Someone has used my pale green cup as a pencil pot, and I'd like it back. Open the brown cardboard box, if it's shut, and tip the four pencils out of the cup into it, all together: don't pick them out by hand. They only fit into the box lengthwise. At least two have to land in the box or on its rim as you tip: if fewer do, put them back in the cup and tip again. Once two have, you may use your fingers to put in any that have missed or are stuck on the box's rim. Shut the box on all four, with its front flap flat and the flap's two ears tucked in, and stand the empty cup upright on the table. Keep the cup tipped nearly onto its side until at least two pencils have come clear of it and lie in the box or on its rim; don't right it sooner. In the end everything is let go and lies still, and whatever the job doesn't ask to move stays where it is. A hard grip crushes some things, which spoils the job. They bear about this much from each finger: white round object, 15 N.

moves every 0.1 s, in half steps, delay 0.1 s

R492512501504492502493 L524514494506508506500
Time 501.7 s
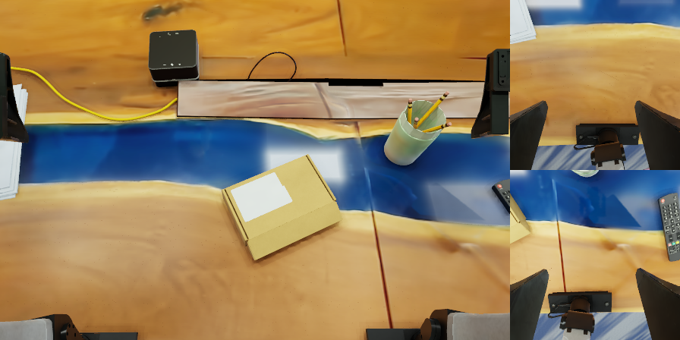C563 R588603321501588547600499500087 L411602319501588547600499501087

R484524503508486507493 L551528489511514513500
R478524500512480507500 L566528480515518517500
R470516498517476509493 L566520472521516519493
R466512498521472509493 L562522474523514522493
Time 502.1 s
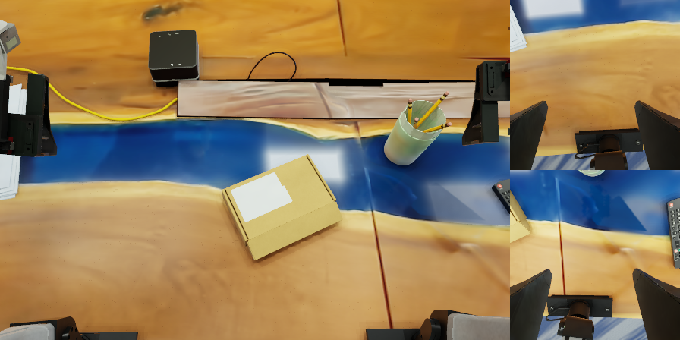C563 R587609322496588547600502505079 L420609318501586551600504491086

R466514498519472511500 L556524476519512521500
R466516498517472511492 L554528478519510521500
R468518500517472511492 L553528482521510521500
R470516500517474511500 L549526481521510521500
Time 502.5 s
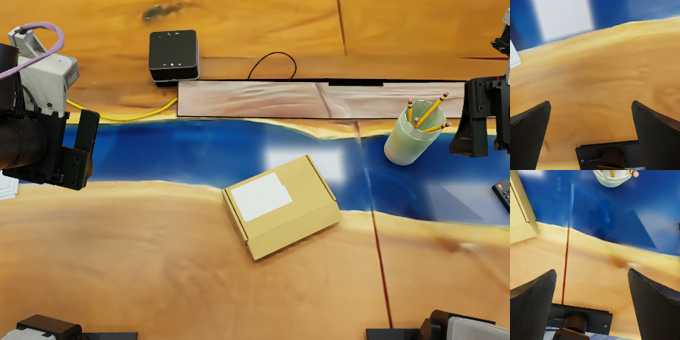C563 R583614322486584552598506517069 L432615314500581558597515479080

R470514500517474511493 L549524483521508521492
R470514502519472511493 L551524485523508522492
R470514500519474511500 L549522489523508520500
R470516500519472511493 L547520489525508520500
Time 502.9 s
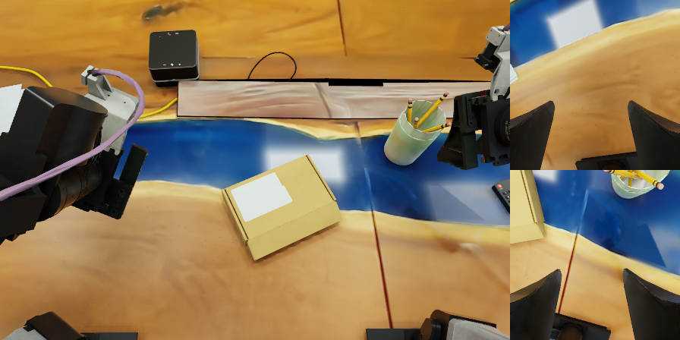C563 R579620322476580555595509529061 L444622311499577564591527468073

R468516500519472511493 L549520489527508520500
R470514502519472511495 L549520489527508518500
R468514500519472511492 L551522491527508520493
R468514502521472511493 L555526492525510520493
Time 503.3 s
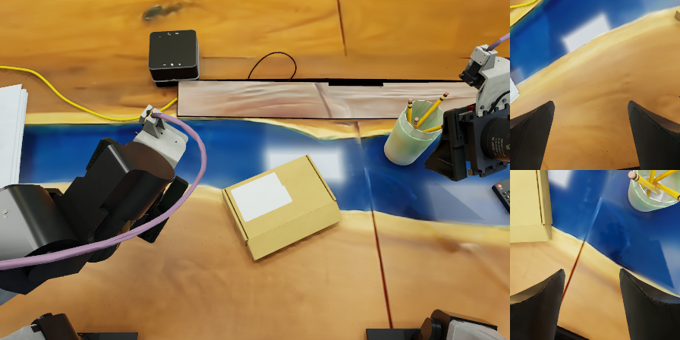C563 R575625322465575556591512540052 L455628308500569572584539462071

R468512500519474511500 L553526494525510520500
R468512500519472511493 L555524494525510520500
R468512502521472511493 L559524492525512520500
R470512502521474511495 L557524492525512520500
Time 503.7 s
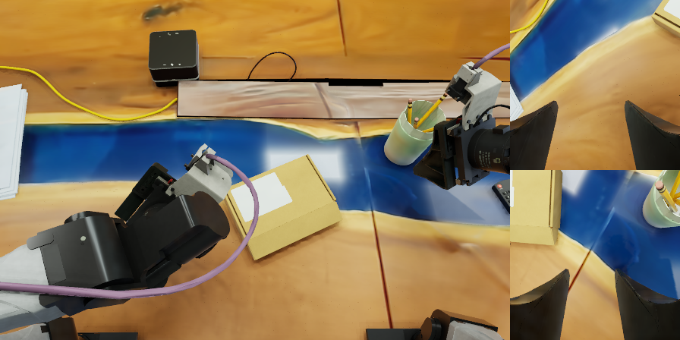C563 R571631322455570556585514551043 L467635305501562578575551458066

R470512500521472513492 L557526490525514520493
R468512500521472513493 L559526490525514520493
R470510500519472511500 L557524490525514522500
R468512500519472511492 L557524490524516524500
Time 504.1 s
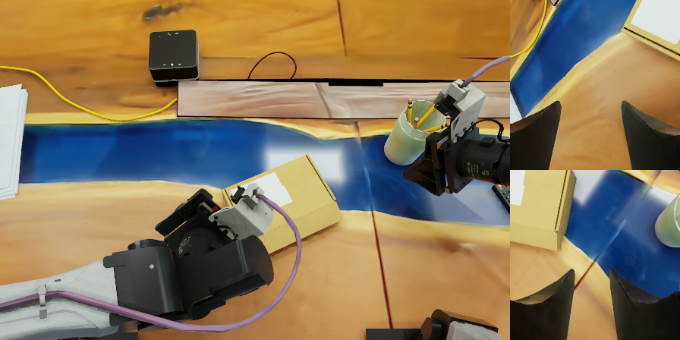C563 R568636322445563554577514562034 L478641303504555583566561456060

R468514504521472513492 L559524488526518524500
R468518502519472513500 L557522488524518526500
R468520500517472513493 L557524488524520528493
R468520500517472513493 L561524488524520528493
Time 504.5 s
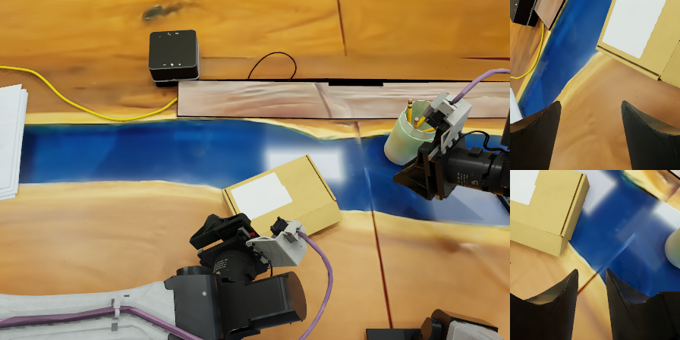C563 R564641323436557552569512571025 L490648301509547588556570456058

R468518500517472513500 L559522486524520528500
R466520500517472513493 L561524486524520530500
R466520502519470515493 L567520487526520528500
R466520500517472515495 L565516486524520526500
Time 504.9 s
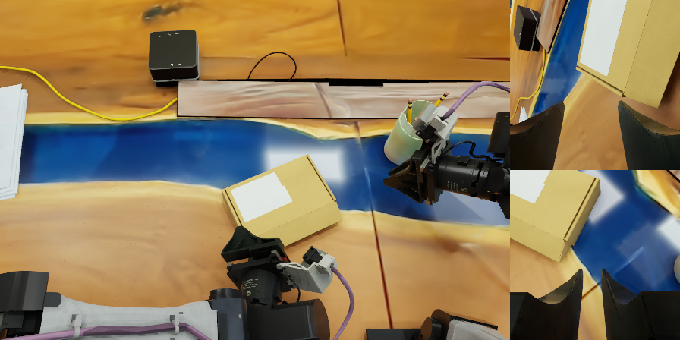C563 R561646323428550548560510579016 L501656298515540590543580458053

R466520498517472515494 L571512485524520528493
R466518498519472513494 L575508485524520526493
R464516498517472513500 L575508483524520524500
R470506498515478511500 L553498488519514521500
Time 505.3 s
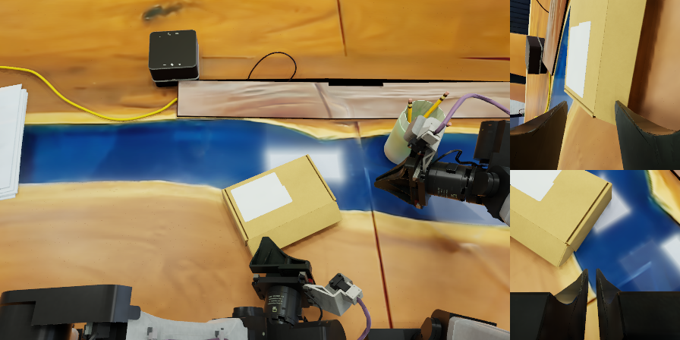C563 R558652324421544542550508586007 L511663296522533592530587461047

R474502498513480511493 L545494489517512519500
R478500498513482511493 L547490491515510513500
R478504498511482509500 L547492489515510511500
R480502499511484509500 L541494489513508511500
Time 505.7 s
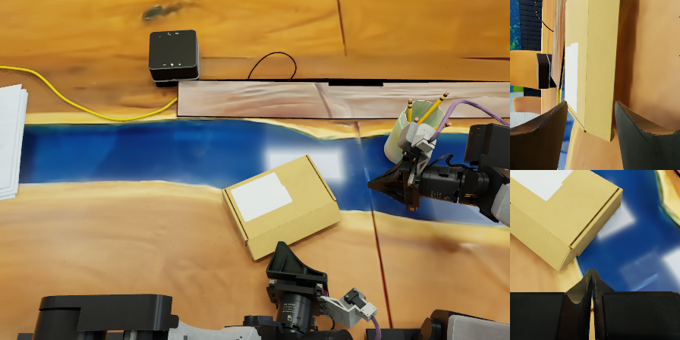C563 R555654323416540538543507590000 L517666295526530592521591465047

R480498499511486509500 L537494491511506511500
R482498499511488509500 L535490490510506507500
R484498499509488509500 L533490490510504505500
R484498499507488509500 L533490490510504503500
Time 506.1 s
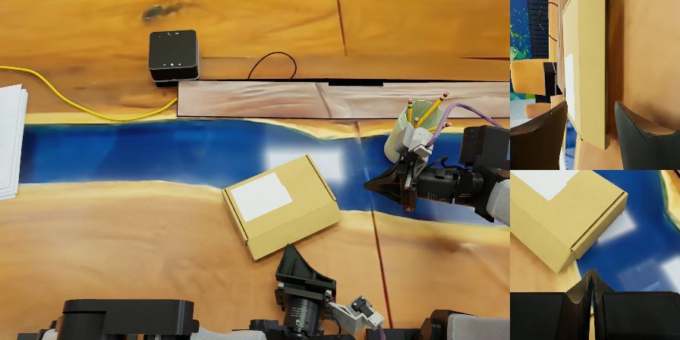C563 R554656324414537535539505592000 L521667294527528592514594467047

R484496499508490507500 L533492490508504503500
R484494499508490507500 L529490490508504503500
R488492499508492507500 L525486490506502500500
R490492499506494506500 L521484491
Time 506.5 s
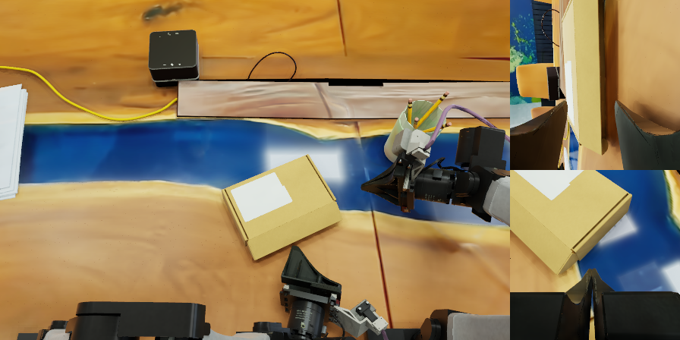C563 R553657323413536533537504593000 L523669294529527592511594469047

R490490499506494506500 L519484493
R490490499506494506500 L517486493
R490490499506494506500 L517486493
R492492499504496504500 L515488493
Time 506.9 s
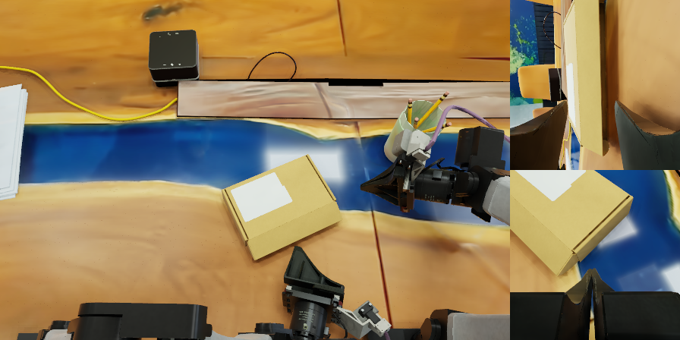C563 R553657323412535532536503593000 L524668293529526592511595470047

R494494500 L506494496
R498496500
hold
hold
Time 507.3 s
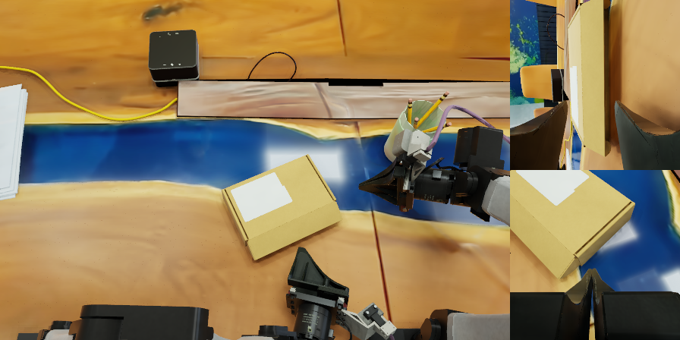C563 R552656323411533531534503594000 L525667293529525592511595471047

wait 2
L495508512
L491514519
L482522527
L474530528500498506500
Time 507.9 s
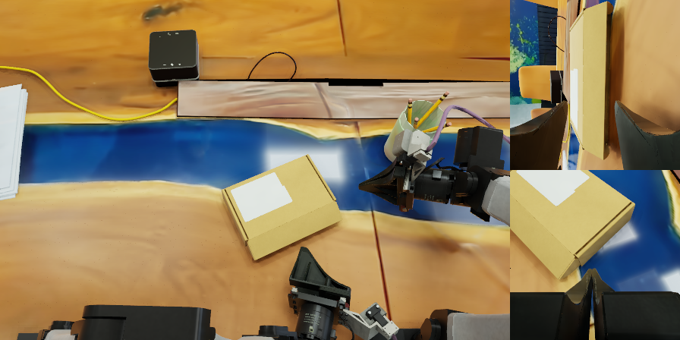C563 R552656323411533531534502594000 L527666293531523592515595472047

L472530526497498510500
L472526524497500510500
L476520524497500508500
L474518528497500508500
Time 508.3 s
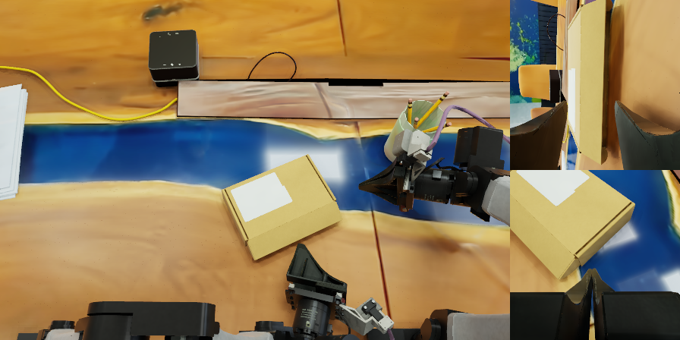C563 R552656323411533531534502594000 L525668295530522593515595472047

L474518528497500508500
L474518528497500508500
L476516522498502506500
L481516519498502506500
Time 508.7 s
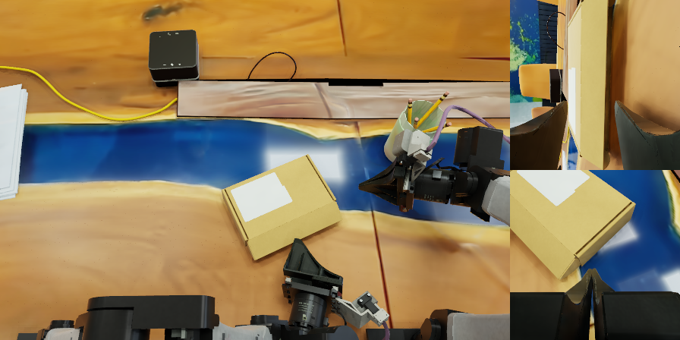C563 R552656323411533531534503594000 L524668298529522593515595472047

L481516513497502508500
L483514513498500506500
L483514513496500506500
L483514513496500506500
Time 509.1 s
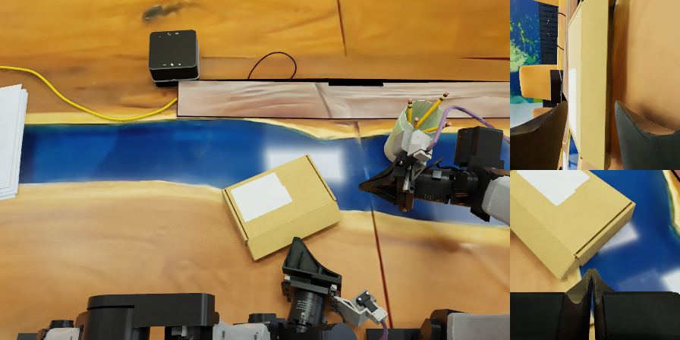C563 R552656323411533531534503594000 L524668298530522593514595472047

L485512509
L492504503
hold
hold
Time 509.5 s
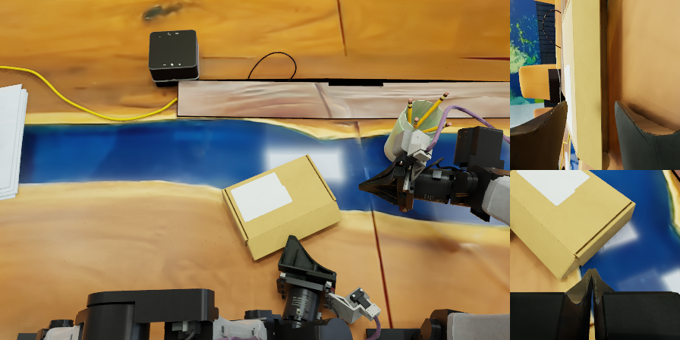C563 R552656323411533531534503594000 L522671300529525592511595471046

L500494502
L500494502
L500494500
L500494500
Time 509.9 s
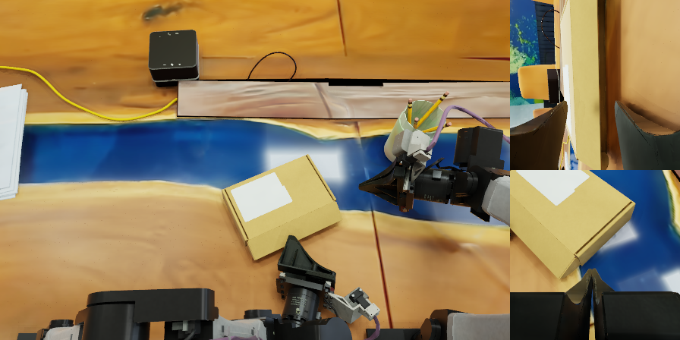C563 R552656323411533531534503594000 L521671300529525592511595471046

L502494500
L502494500
L502492500
L502494500
L502494500
L502494500
L500496500
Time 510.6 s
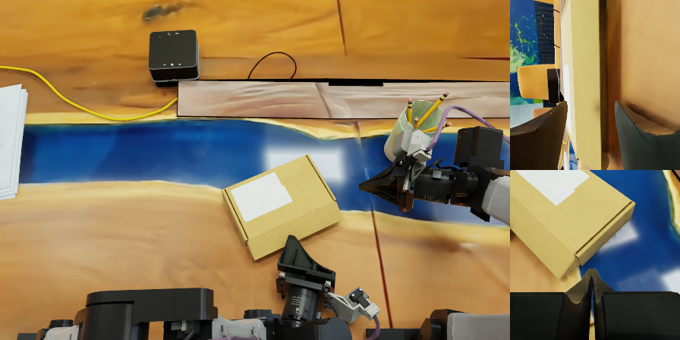C563 R552656323411533531534503594000 L521671300529525592511595471046

hold
hold
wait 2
L496502506
L493504514
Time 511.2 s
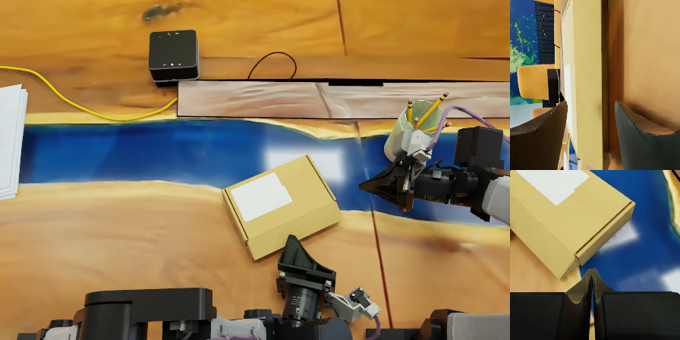C563 R552656323411533531534503594000 L522670300529525592512595471046

L491504519
L491502521
L491502519
L495502518
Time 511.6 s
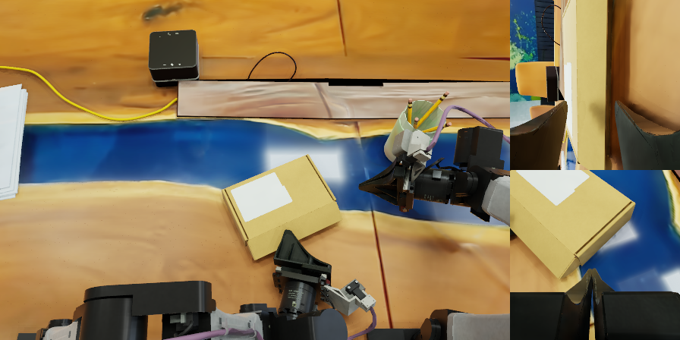C563 R552656323411533531534503594000 L520671303528524593514595471046

L495500518
L495500518
L497500512
L502500506
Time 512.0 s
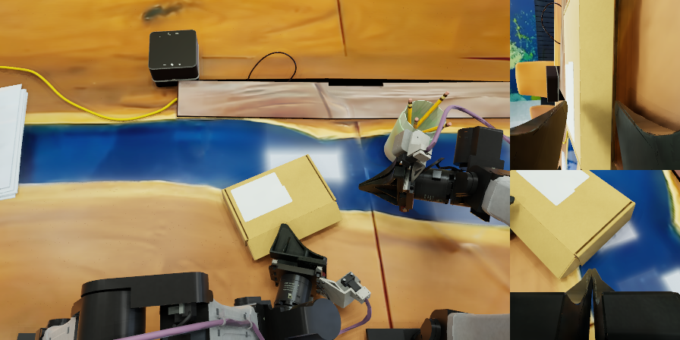C563 R552656323411533531534503594000 L518670306528524593514595471046

L506496496
L507490492
L507484490
L509482489
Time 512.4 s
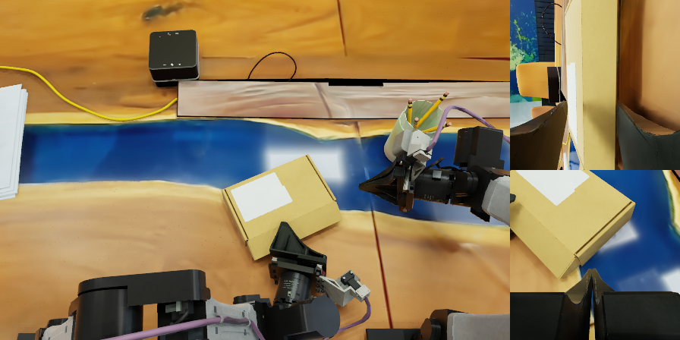C563 R552656323411533531534503594000 L518670306528525593513595471046

L509482491
L509480493
L511484493
L511488493
